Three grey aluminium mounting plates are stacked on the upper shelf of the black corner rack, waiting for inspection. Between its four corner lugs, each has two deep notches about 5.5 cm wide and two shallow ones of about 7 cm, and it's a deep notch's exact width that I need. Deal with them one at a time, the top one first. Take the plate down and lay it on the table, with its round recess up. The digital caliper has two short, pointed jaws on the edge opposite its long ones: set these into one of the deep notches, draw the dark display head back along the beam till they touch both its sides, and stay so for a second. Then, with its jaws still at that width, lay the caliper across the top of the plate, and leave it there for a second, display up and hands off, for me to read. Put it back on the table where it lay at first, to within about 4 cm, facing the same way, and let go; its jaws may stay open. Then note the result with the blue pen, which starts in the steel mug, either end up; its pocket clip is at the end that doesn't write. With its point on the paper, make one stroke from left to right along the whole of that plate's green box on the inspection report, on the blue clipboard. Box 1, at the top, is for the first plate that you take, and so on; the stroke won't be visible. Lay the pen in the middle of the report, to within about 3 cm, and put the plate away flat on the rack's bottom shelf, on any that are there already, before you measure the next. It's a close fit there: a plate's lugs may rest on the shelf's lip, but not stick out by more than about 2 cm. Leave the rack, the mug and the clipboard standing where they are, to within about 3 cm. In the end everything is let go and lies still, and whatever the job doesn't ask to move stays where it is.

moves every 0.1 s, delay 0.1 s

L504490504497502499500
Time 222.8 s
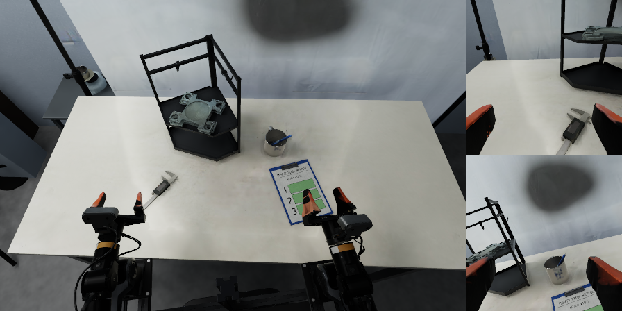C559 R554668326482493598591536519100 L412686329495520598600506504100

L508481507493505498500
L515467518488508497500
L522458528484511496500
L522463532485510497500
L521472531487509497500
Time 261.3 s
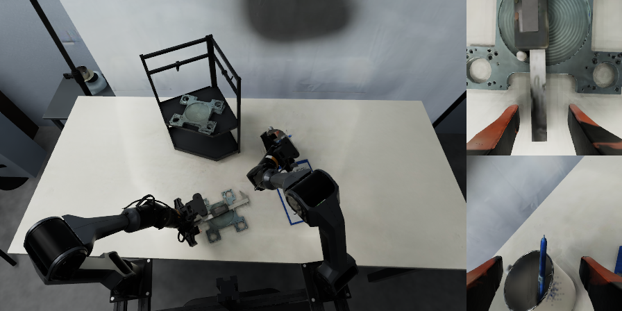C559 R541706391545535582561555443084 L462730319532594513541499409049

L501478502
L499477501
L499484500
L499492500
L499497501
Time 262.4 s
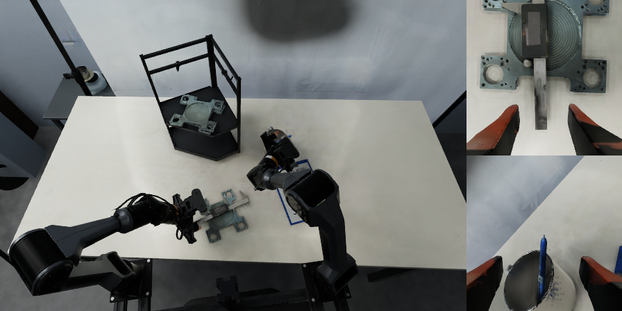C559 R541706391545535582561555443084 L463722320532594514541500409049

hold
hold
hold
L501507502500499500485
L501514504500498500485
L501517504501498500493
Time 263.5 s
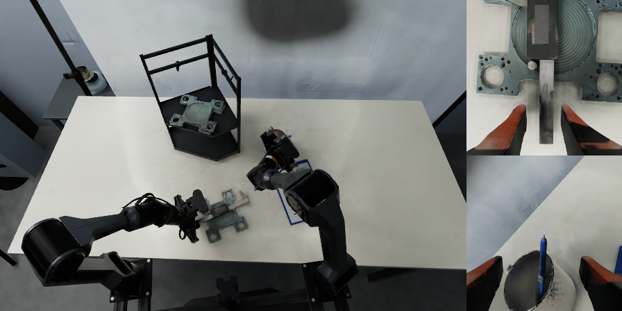C559 R541706391545535582561555443084 L463728321532593516544500410035

L500506498
L499505498
L499505498499500500464
L499505498499500500464
L499504498499500500480
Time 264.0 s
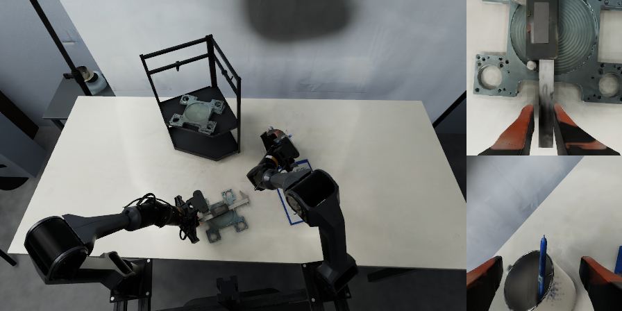C559 R541706391545535582561555443084 L463729321532593516544500410020

L499503499499500501486
L498502498499500501486
L498502498499500501486
L498492498
L498482498
L495477499499498500490
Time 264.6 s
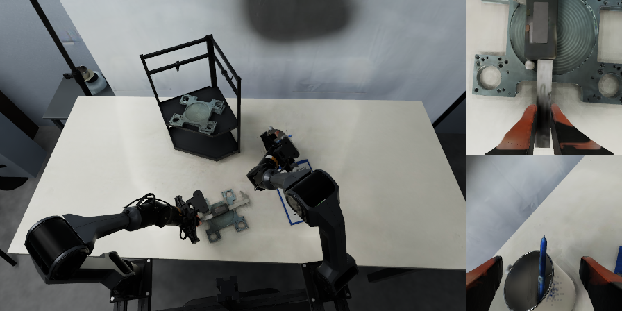C559 R541706391545535582561555443084 L463729321532593515544500410014

L494473503
L481477509503494498490
L469482513504490497490
L452488513504487498490
L442492510503486498490
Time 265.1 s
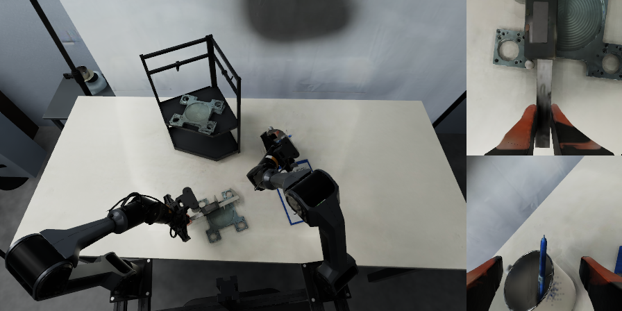C559 R541706391545535582561555443084 L454724321529594515550499414014

L439493509503486498490
L440493510503486498490
L441493511504487499490
L440493511504487499490
L443493510504488499490
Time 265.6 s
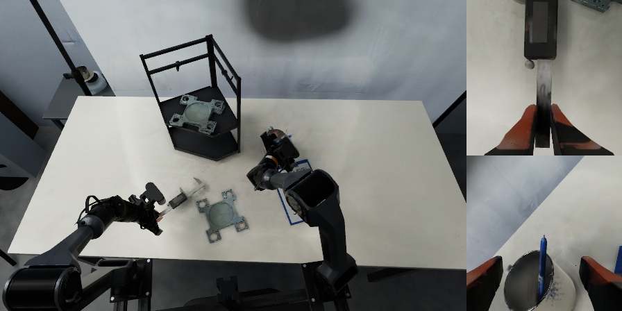C559 R541706391545535582561555443084 L427724324526594522569498428014

L446494509503488499490
L460497509503492500490
L473500509503494500490
L486505507503498500490
L492509508503499500490
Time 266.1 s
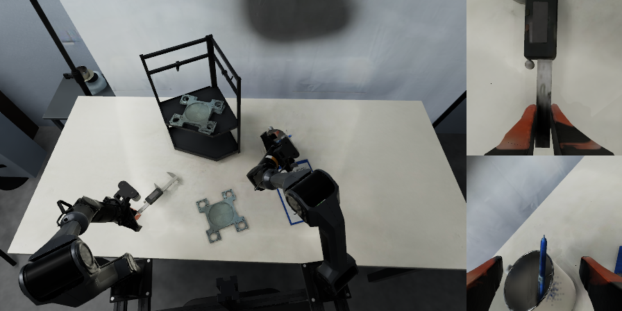C559 R541706391545535582561555443084 L410725326523594526578497438014

L495511507503499501490
L497512506503499501490
L498506505
L498501505
L498497505
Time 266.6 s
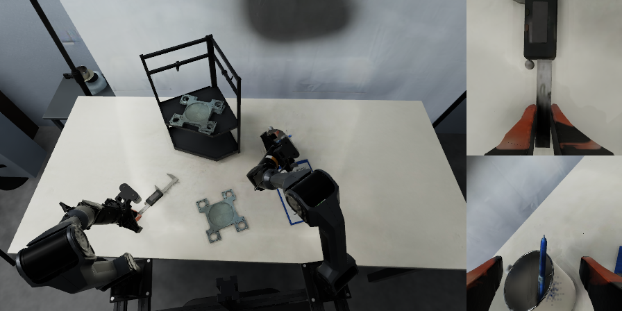C559 R541706391545535582561555443084 L409731327523594527578499437014

L498497504
L499497504
L499497504
L499497503
L499497503
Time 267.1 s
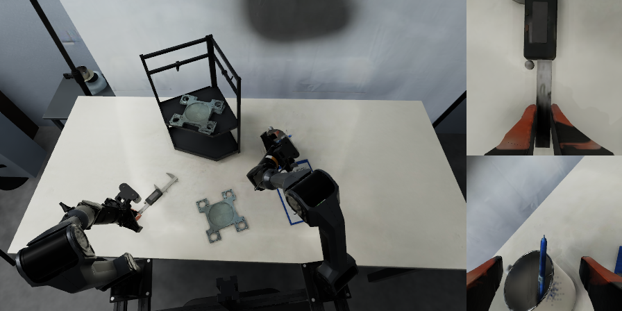C559 R541706391545535582561555443084 L409731328522593528579500438014

L500498502
L500498502
L500498502
L500498502
L500498501
L500498501
hold
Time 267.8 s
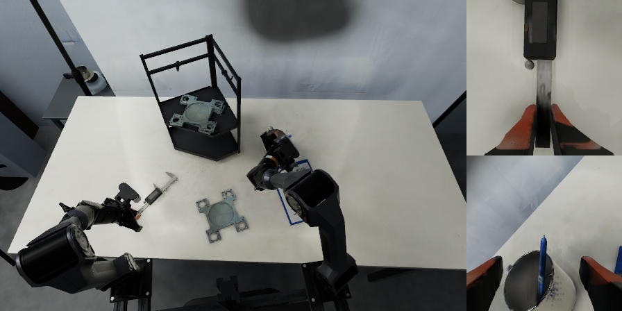C559 R541706391545535582561555443084 L409730328522593528579500439014

hold
hold
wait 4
L499502500
L499504500
L500504500
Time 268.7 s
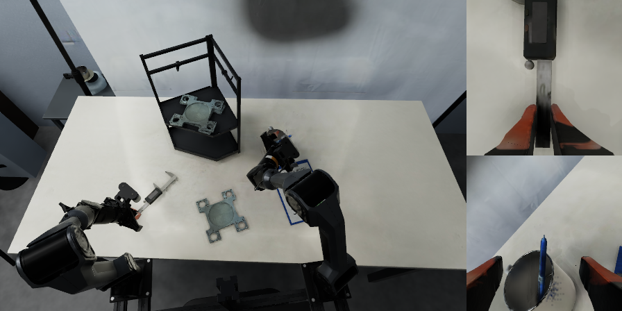C559 R541706391545535582561555443084 L409730328522593529579500439014

L500504500
L499503499499500500526
L498503499499500500526
L499504499499500500519
L500504498
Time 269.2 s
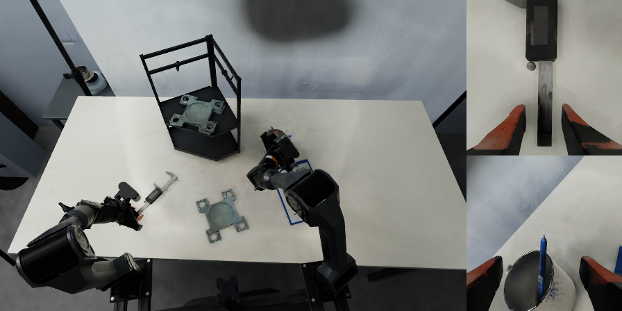C559 R541706391545535582561555443084 L409730329522593530579500439037

L500504498
L499503498
L499502498
L500493499
L500485499
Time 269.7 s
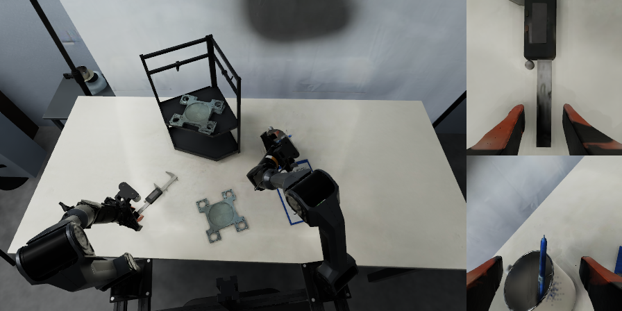C559 R541706391545535582561555443084 L409731329523593529579500438038

R505500506500501500460 L500480499501501503500
R511500512500501500460 L501478499503503506500
R513501516500501500460 L503478501508507514500
R511503516499501500478 L505478504513512520500
R507506514499500500491 L511479510518518524500
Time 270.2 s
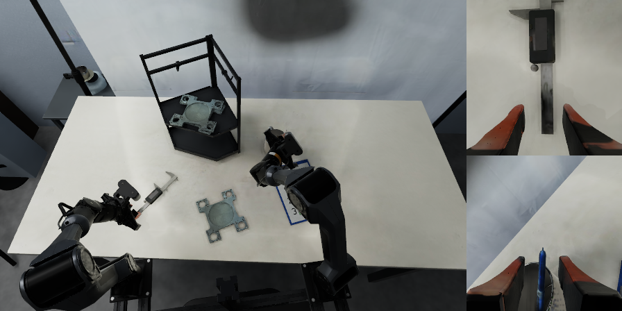C559 R545705394547534581560555442034 L409723329515593534575511435038

R504508512 L515480517522522526500
R501507508 L523482526524523522526
R498505504 L528484531526523517526
R497503502 L534486531524521507513
R497502501 L540487530523520500500
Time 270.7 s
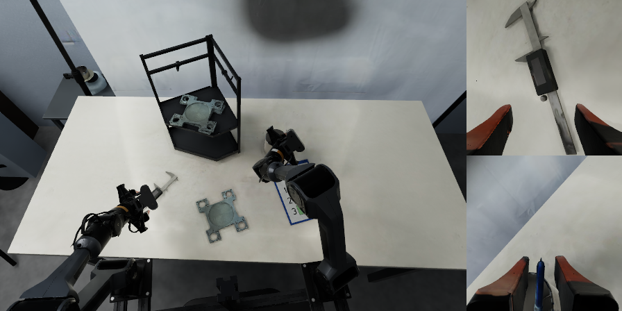C559 R547707398548534581560554441029 L416718335503584554546547425063

R497502501 L537490523517515494500
R497502500 L532495513510512491500
R498501500 L538498507506513486500
L545503500500514478500
L550505496496513471500
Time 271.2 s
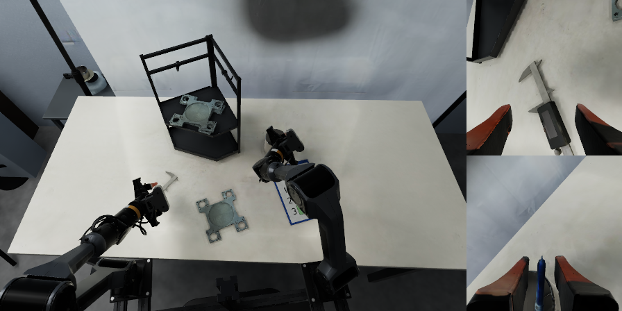C559 R547707398547535581560554442029 L431716343523569568533560427064

L551506491488512465500
L550507487482512462500
L543505487479510463500
L537502488478510466500
L527500491482508474500
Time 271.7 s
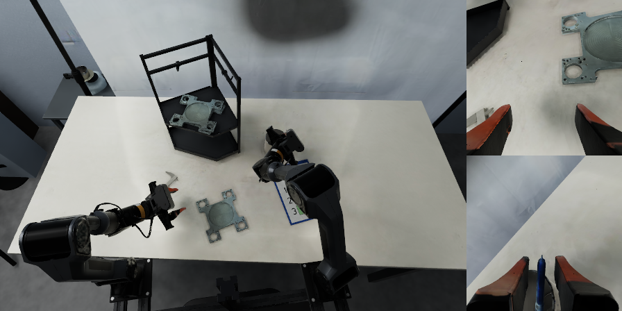C559 R547708398547535581560555442029 L449721338562563547542523412064

L520499493486507480500
L512498495492505488500
L507496497496503493500
L504496498499501497500
L503497499
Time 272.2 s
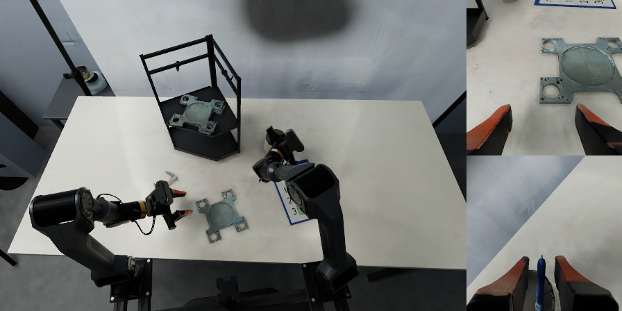C559 R547708398547535581560555442029 L454722336577555532539501408064

L502497499
L502497500
L502497500
L502498499
hold
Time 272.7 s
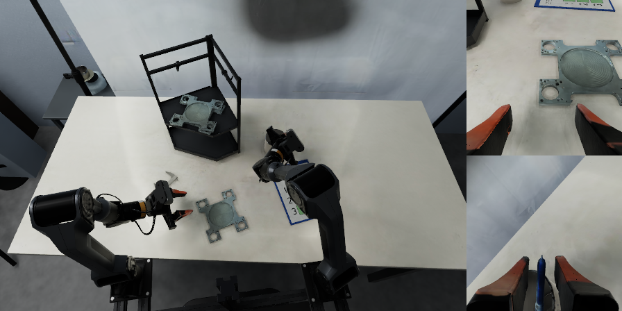C559 R547708398547535581560555442029 L455721336577554532539500408064

hold
hold
R500500500500500500471
R500500500500500500471
R500500500500500500486
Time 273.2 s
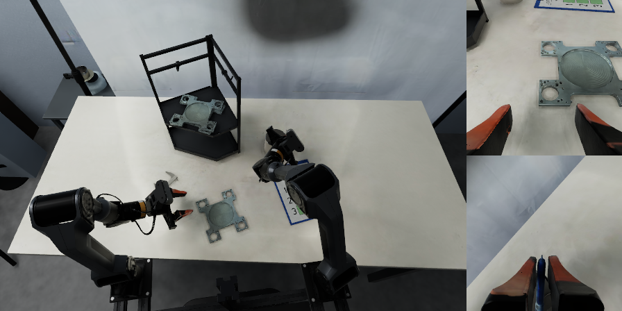C559 R547707398547535581560555442011 L455721336578554532539500408064

R500501500500500500493
R500501500500500500493
R500501500500500500493
R504489500
R507477500
R512460500
R517449499
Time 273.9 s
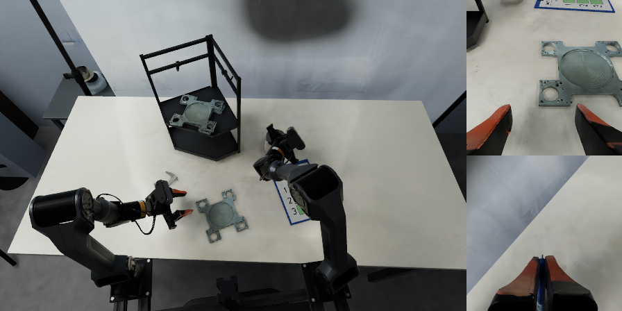C559 R547705398546535582560555443008 L455721336577554533539500408064

R518451498
R516455498
R516471489
R516484480
R519498469497497500493
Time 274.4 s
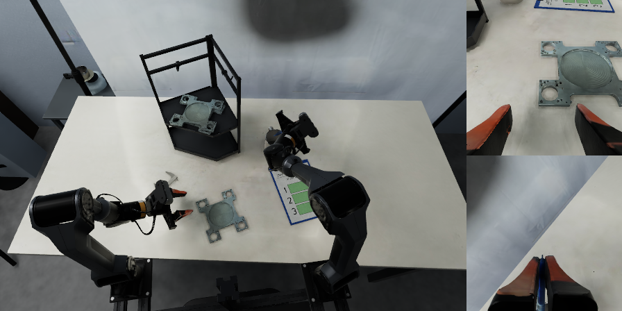C559 R553685396546534582560556443008 L455721336577554533539500408064

R521507463495493500493
R515517468492484501493
R507523475489477502493
R499530481484472502493
R494534484480469502493
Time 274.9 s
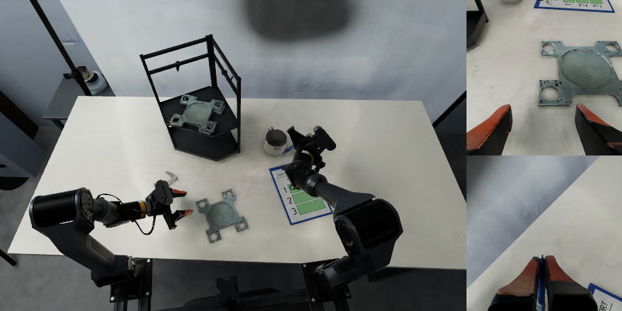C559 R559689383530544585569551449008 L455721336577554533539500408064

R492537485477469502493
R491539483474469501493
R492539482471470498493
R493537483470470496493
R496537483467471492493
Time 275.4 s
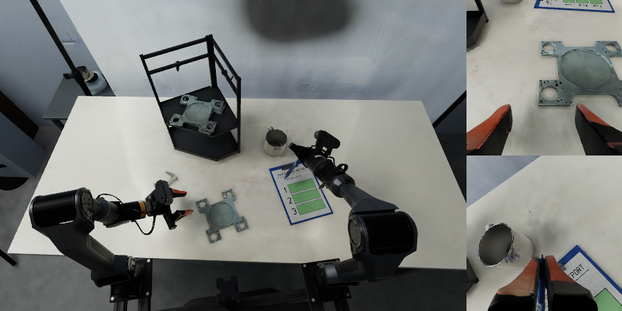C559 R556704376493571570586540468008 L455721336578554533539500408064

R497537482466470489493
R499535482465471486493
R500534482466472484493
R501529484470475483493
R500526485473478483493
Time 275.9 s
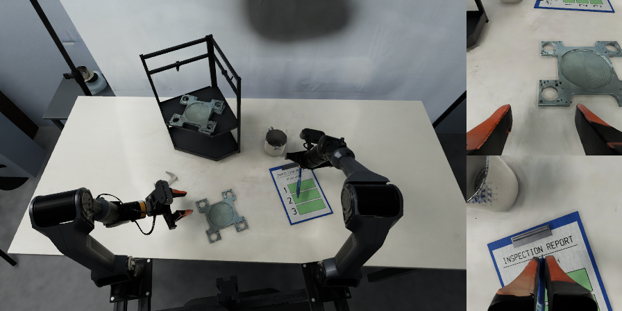C559 R555717370486596525599516495008 L455721336578554533539500408064

R499521488480484486493
R499518491485489489493
R499516494491494493493
R499516496495497496493
R499516498497499499493
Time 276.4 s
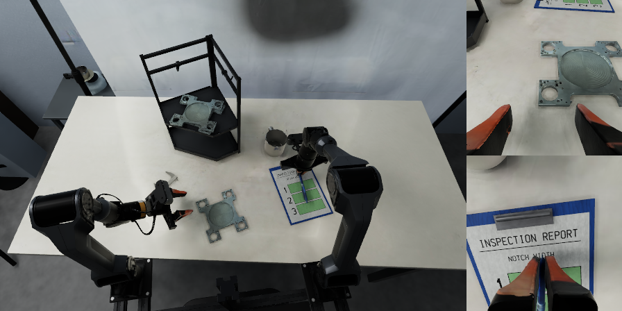C559 R555725367499600500599501513008 L455721336578554533539500408064

R498517499
R498513499
R498508499
R498505499
R498504499
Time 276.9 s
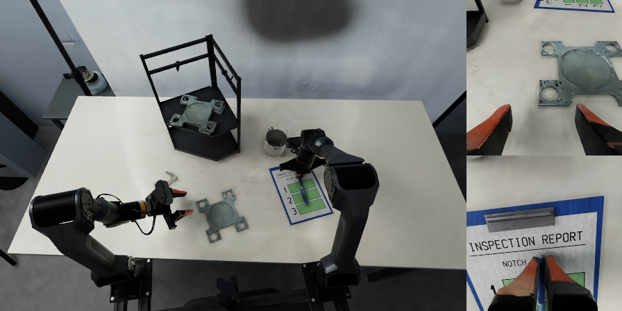C559 R555729366500600497599501514008 L455721336578554533539500408064

R498503499
R498503499
R498503499
R498502500
R498501500
hold
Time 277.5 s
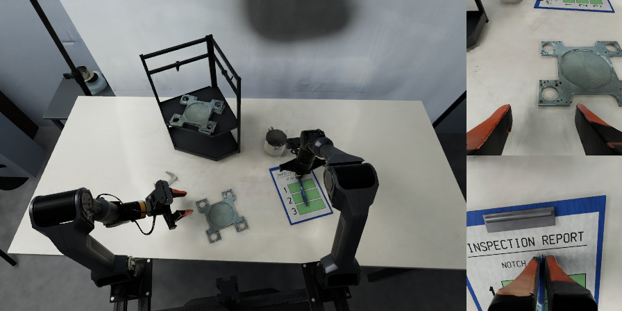C559 R555730366500600497599501514008 L455721336578554533539500408064

hold
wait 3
R500500500500500500517
R500500500500500500517
R500500500500500500512
hold
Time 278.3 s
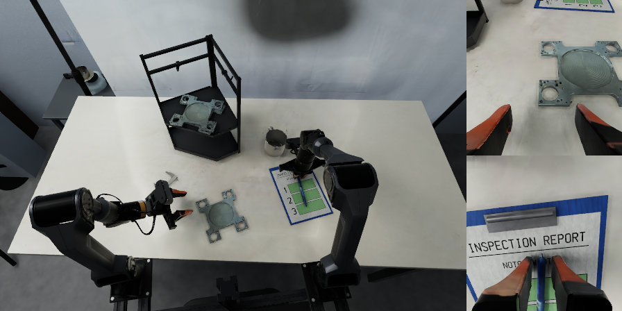C559 R555730366499600497599501514023 L455721336578554533539500408064

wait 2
R500489500
R500478500
R501473496504500500500
R502472491507500501500
R503481484511500502500
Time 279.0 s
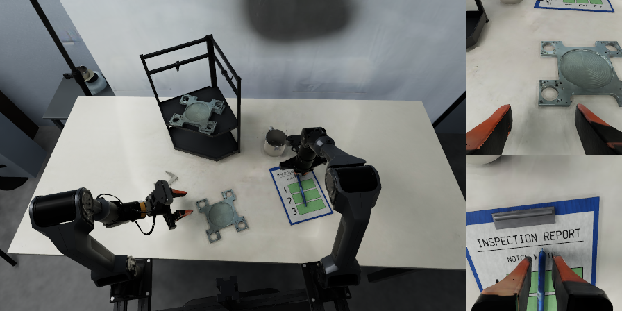C559 R555725366499600500599501514023 L455721336578554533539500408064

R504490482512500502500
R504495486512500502500
R503496490511500502500
R502496495508500501500
R503496496507500501526
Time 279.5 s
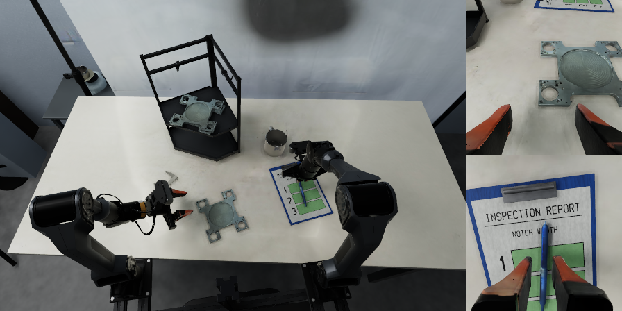C559 R555722359497599513599501514023 L455721336578554533539500408064

R503497496507500501526
R504497494507500501514
R504497494508500501500
R504496494508500501500
R504496497506500501500
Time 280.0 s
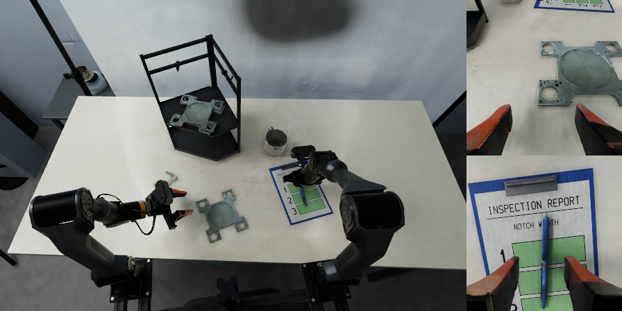C559 R555722356496598520599501514049 L455721336578554533539500408064

R503497500503500500500
R503497502
R503497502
R503497502
R503497502
R503497502
R502498501
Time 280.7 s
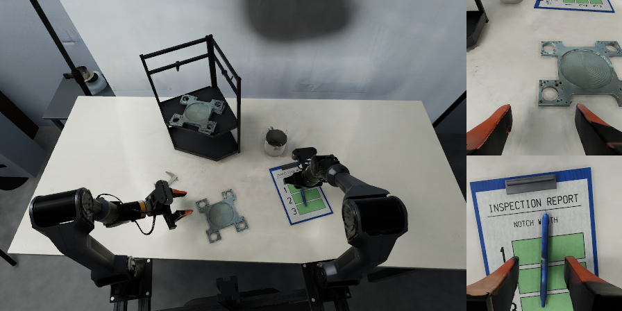C559 R555721355496597524599501514049 L455721336578554533539500408064

hold
hold
hold
hold
R500508502501499500478
R501516503501498500478
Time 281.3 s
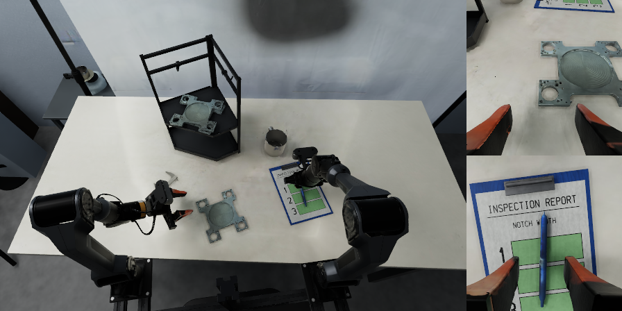C559 R556721355496597525599501514044 L455721336578554533539500408064

R501521502501498500489
R501524500
R500520499
R499517499
R499516498
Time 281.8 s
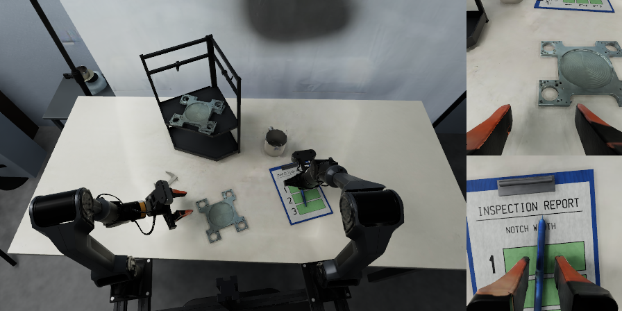C559 R556727357496596527599500516029 L455721336578554533539500408064

R499516497
R499512496
R499508497
R499506497
R499505497
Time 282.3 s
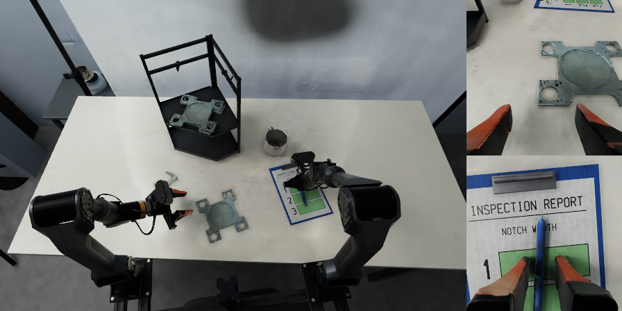C559 R556730357496596527599500516029 L455721336578554533539500408064

R499505497498500500471
R499505497498500500471
R499504497498500500486
R499503497499500500493
R499503498499500500493
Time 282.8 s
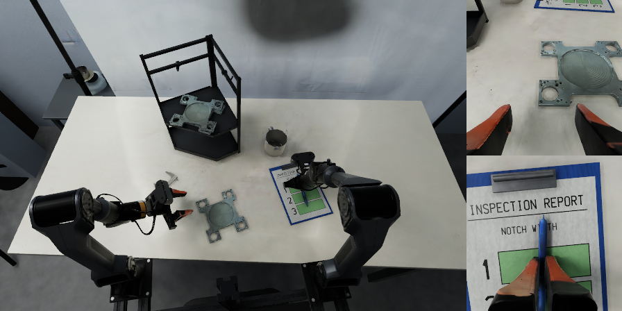C559 R556730357496596527599500516008 L455721336578554533539500408064

R499503498499500500493
R500492498
R500482498
R499479497498496498493
R499476500498492495493
R499479502497484489493
R498481502496476484493
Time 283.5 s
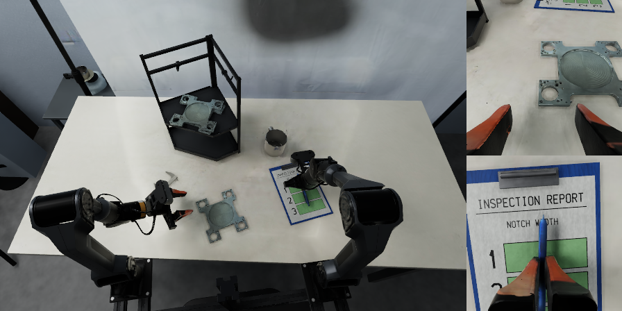C559 R556726355497597522598498521008 L455721336578554533539500408064

R498483501495469479493
R499485501493464476493
R499487501492461474493
R500489501492461473493
R500489501492461473493
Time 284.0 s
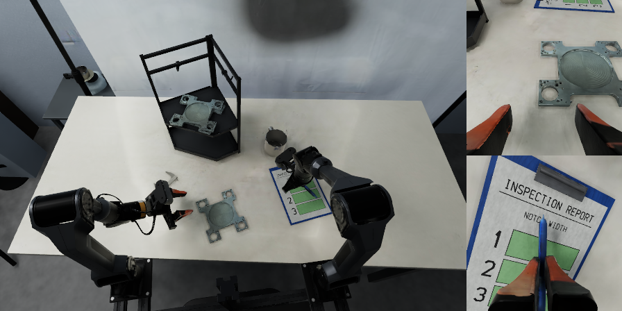C559 R555722356513598516579480558008 L455721336578554533539500408064

R501488501492461473493
R501487502492461473493
R501487503492461473493
R500487504492461472493
R500486504493461472493
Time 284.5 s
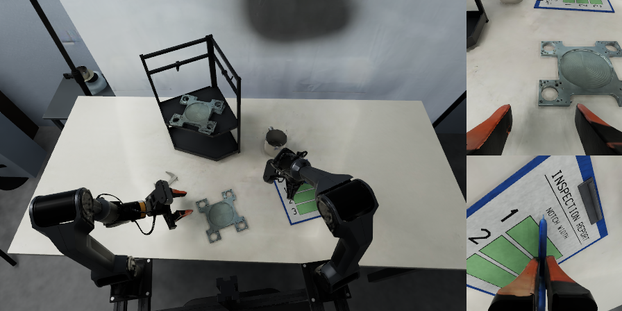C559 R553720356539591518520473594008 L455721336578554533539500408064

R499485504493461473493
R500486504493461473493
R501487502493463473493
R501488502493466475493
R502489503495473479493
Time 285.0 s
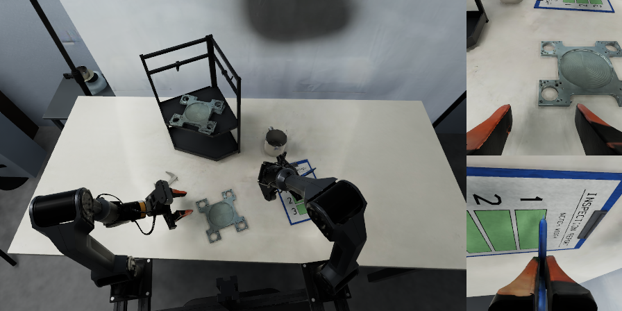C559 R552717357553578533460488591008 L455721336578554533539500408064

R502489503497479483493
R503490502499488489493
R503492502500494493493
R503492502501498496493
R503492501501499497493
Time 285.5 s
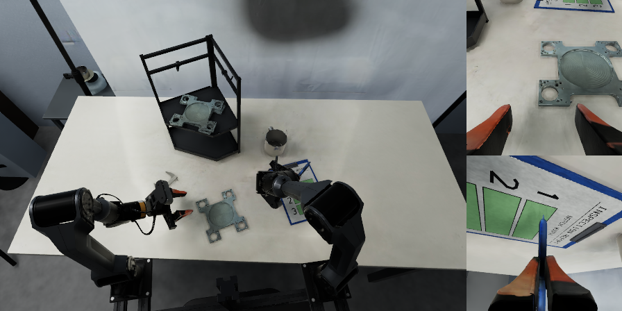C559 R551716358555572541439501580008 L455721336578554533539500408064

R504492501501499497493
R504492501502499497493
R503493501
R501495501
R500496501
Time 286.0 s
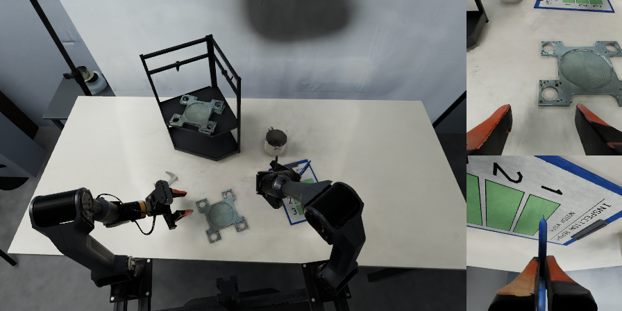C559 R552715358557571542438503579008 L455721336578554533539500408064

R500498500
hold
hold
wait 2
R499506499
R498510499
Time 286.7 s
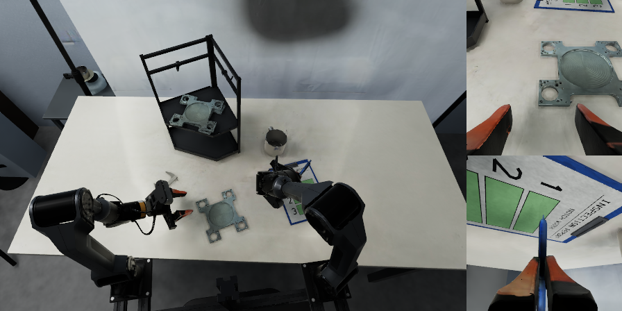C559 R552714358557570543438502579008 L455721336578554533539500408064

R498512499
R497514499
R497511499
R496511500
R497512500
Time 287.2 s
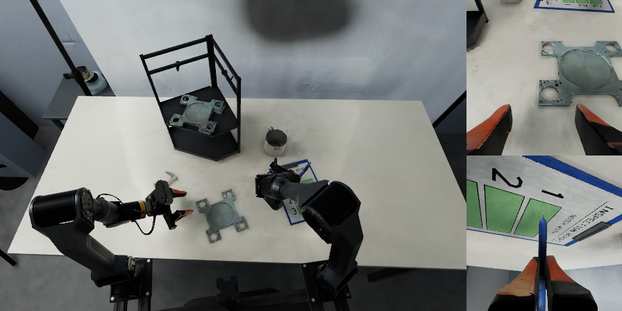C559 R552716357558569543439502579008 L455721336578554533539500408064

R497513500
R497513500
R497510500
R497508500
R498507500
